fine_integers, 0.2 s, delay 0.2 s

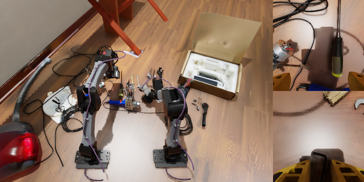R 414 -93 13, 37 54 -75, 83 -56 0, 21. L 494 137 154, 28 2 -96, 4 -100 -1, 65. Camera -180 -48 981, 56 1 -83, -1 -100 -2
41363,-9314,1289,-23567,-12582,-8834,2058,49428,13663,15399,-30988,-581,-4372,6542

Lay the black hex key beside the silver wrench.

41072,-9566,137,-23797,-12514,-8481,531,49442,13669,15423,-30983,-583,-4393,6540
